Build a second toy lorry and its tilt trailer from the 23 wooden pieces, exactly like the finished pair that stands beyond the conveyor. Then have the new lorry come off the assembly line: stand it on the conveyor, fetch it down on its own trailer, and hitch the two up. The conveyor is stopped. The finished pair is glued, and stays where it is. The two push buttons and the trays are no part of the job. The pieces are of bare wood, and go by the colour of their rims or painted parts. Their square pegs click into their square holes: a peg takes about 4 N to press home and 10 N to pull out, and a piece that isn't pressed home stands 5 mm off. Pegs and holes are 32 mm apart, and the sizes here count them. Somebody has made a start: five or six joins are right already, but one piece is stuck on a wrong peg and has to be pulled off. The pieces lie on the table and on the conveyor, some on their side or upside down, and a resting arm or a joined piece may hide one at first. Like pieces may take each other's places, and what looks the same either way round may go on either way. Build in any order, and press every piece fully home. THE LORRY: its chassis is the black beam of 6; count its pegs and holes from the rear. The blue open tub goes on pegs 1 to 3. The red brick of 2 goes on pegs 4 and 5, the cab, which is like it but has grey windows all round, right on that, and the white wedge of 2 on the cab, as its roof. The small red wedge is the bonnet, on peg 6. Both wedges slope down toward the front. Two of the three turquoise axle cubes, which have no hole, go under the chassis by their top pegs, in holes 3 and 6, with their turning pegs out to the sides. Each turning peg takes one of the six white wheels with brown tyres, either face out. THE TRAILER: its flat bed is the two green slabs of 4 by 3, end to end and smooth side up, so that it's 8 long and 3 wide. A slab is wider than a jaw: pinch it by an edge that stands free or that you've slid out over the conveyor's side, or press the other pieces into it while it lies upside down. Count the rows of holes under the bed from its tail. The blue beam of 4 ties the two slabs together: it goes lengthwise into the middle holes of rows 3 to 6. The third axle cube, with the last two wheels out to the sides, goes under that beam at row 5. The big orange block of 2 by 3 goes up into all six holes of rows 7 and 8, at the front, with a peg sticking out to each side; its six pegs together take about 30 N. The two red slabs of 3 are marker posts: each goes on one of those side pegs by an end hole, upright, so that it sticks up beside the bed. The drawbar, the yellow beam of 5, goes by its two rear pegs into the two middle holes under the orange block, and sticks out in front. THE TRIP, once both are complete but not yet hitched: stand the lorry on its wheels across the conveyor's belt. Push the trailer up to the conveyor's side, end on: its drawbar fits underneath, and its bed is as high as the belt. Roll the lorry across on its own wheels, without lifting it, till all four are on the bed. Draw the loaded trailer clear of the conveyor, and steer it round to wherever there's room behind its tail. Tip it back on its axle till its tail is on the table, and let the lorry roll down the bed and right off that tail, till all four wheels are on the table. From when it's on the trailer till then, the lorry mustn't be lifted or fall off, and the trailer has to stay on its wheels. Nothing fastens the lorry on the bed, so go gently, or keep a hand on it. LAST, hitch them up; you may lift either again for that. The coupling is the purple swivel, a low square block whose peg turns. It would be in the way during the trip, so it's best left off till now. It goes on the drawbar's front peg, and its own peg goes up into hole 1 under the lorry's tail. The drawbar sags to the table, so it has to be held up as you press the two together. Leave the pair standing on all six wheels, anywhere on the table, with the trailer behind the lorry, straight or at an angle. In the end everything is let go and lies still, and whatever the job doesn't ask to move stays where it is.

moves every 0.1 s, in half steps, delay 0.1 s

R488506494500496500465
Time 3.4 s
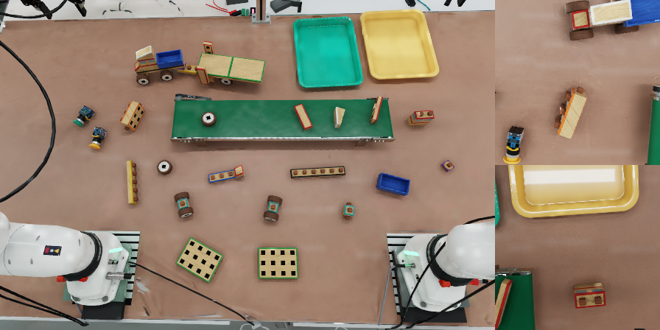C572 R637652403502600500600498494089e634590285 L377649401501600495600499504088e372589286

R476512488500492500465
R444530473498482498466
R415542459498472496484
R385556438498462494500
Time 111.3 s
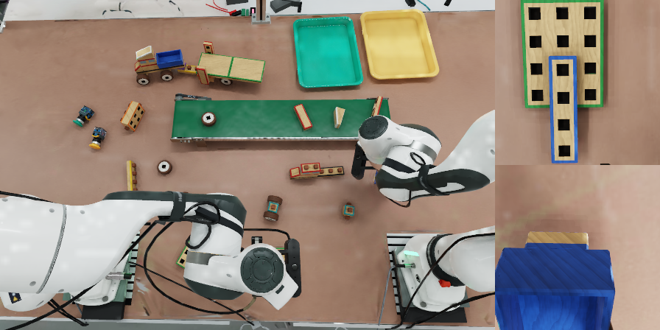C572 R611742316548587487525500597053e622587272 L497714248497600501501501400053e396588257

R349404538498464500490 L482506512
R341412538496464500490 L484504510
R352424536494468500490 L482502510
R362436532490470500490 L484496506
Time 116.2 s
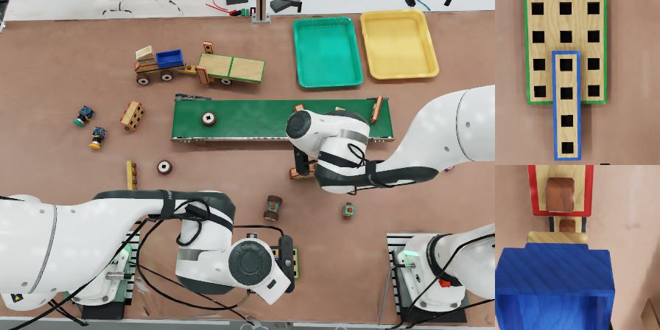C572 R567730327550587503493501600053e610591280 L495715249500600500501500400053e393587256

hold
R502498504
R502496504
R502496502
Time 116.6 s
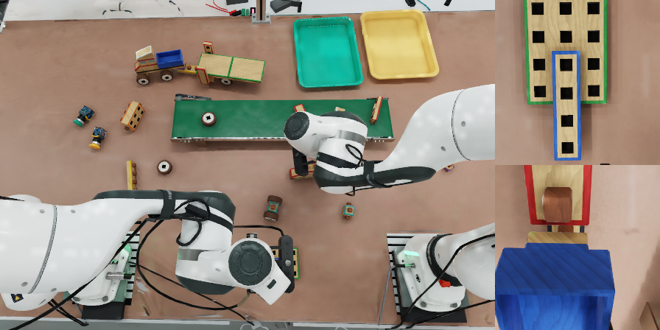C572 R567731327550587503493500600053e610592281 L495715249500600500501500400053e393587256

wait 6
R502498498
hold
R502502498
R502504498
R502508498
R502512498
R502520498
R502526498
R502534496
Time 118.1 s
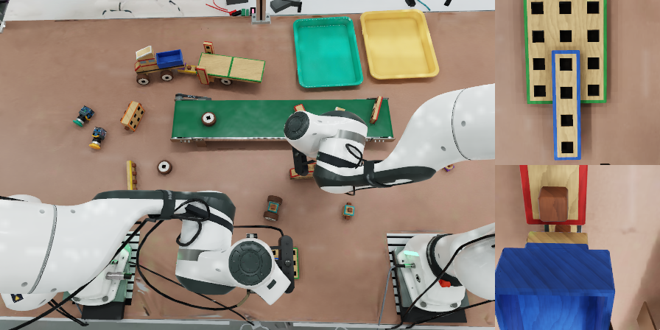C572 R567731328550587504493500600053e610592281 L495715249500600500501500400053e393587256

R502540496
R502544496
R502544496
R502544496
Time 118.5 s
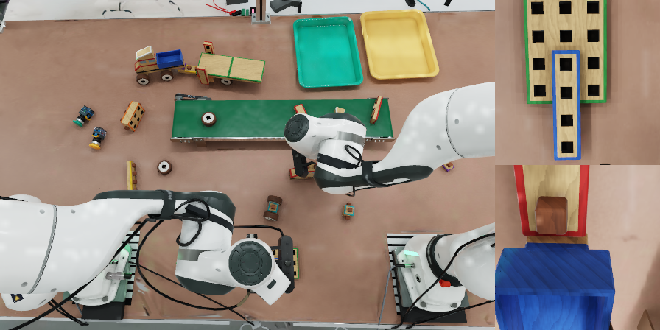C572 R567735328550587504492500600053e609593284 L495715249500600500501500400053e393587256

R500542496
R500540496
R500540496
R498536496
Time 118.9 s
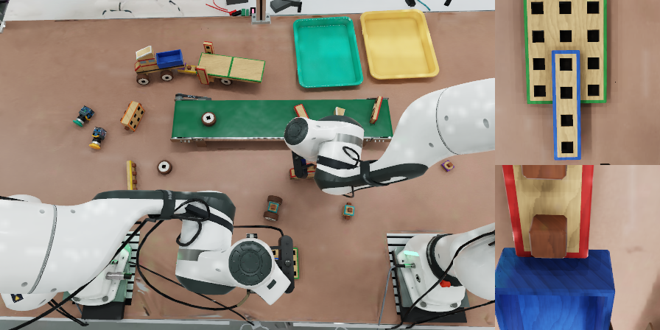C572 R567739328550587504492500600053e607594286 L495715249500600500501500400053e393587256

R498534496
R496528496
R494524498
R494518500
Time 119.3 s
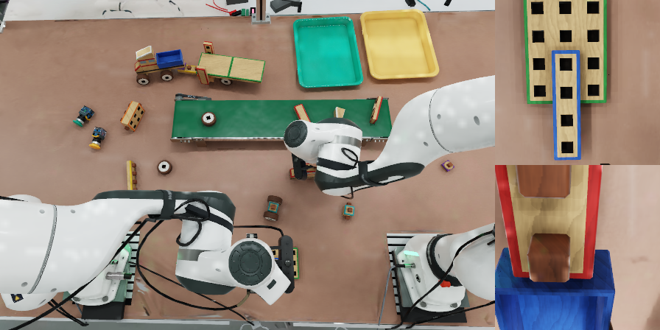C572 R567742327550587504492500600053e606596288 L495715249500600500501500400053e393587256

R492514500
R492514500
R492514500
R492514500
R494514502
R494512502
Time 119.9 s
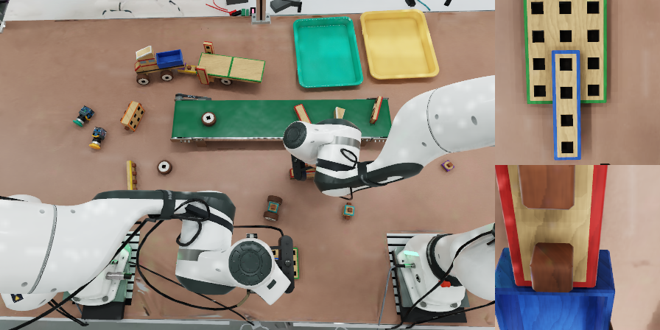C572 R567743327550587504492500600053e606596288 L495715249500600500501500400053e393587256

R496510502
R498506500
hold
hold
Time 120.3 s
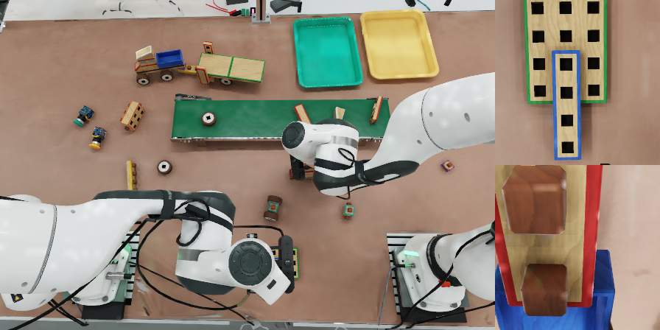C572 R566745327550587503493500600053e605597290 L495715249500600500500500400053e393587256

R500494500
R500494500
R500494500
R500494500
R500494500
R502494500
R502496500
R502502500
R500508500
R500512500
R502518500
R502518498
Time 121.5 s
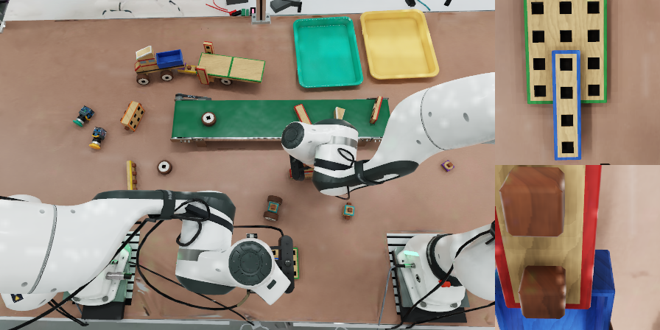C572 R566744327550587504493500600053e605597290 L495715249500600500500500400053e393587256

R502518498
R502516496
R502516496
R502516496
R502516496
R502516496
R502516496
R502516496
R502516496
R502514496
R502516496
R502516496
R502512496
R502510496
R502504496
R502498496
R502490498
R502482498
R502476498
R500470500
R500468500
R502466498
